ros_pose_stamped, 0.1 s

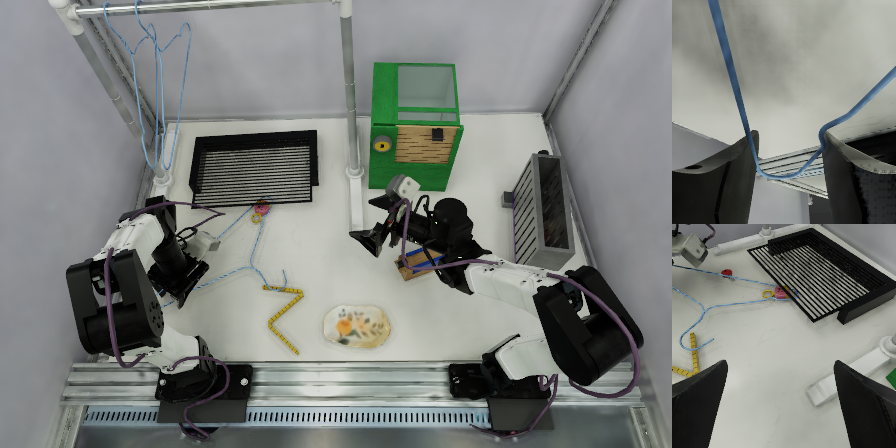R 298 -37 190, 48 87 -7, 87 -49 -1, 84. L 182 398 51, -10 7 -99, -55 -84 0, 51. Camera -174 -13 980, 50 4 -87, 0 -100 -4
right_pose: {position: {x: 0.2980, y: -0.0375, z: 0.1899}, orientation: {x: -0.631, y: -0.368, z: -0.587, w: 0.349}}
right_gripper: {position: 0.0837}
left_pose: {position: {x: 0.1817, y: 0.3979, z: 0.0508}, orientation: {x: -0.956, y: 0.286, z: 0.058, w: 0.017}}
left_gripper: {position: 0.0510}

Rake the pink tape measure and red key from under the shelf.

right_gripper: {position: 0.0841}
left_pose: {position: {x: 0.1572, y: 0.4098, z: 0.0531}, orientation: {x: -0.942, y: 0.328, z: 0.072, w: 0.011}}
left_gripper: {position: 0.0106}
